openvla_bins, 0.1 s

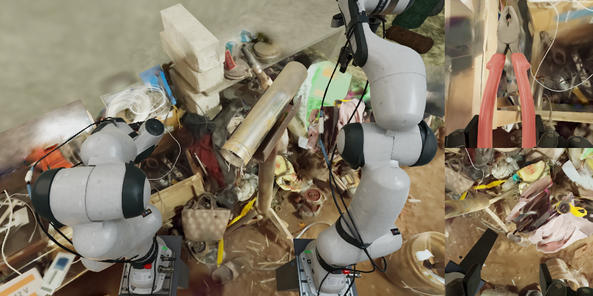R 463 -296 929, 4 62 78, 84 -45 32, 66. L -393 24 1184, -45 28 85, 82 -24 51, 60. Camera 1195, 0 -51 -86

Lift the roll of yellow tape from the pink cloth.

130 128 132 128 125 124 190 123 133 130 129 126 125 56
